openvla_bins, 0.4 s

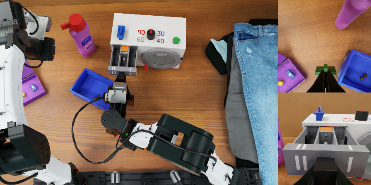R -60 -51 813, 9 -94 33, 100 8 -3, 20. L -294 -135 759, 5 -9 100, 99 9 -4, 3. Camera 894, 0 -33 -95

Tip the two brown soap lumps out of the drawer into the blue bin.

128 128 128 128 128 128 0 170 119 131 130 130 127 0
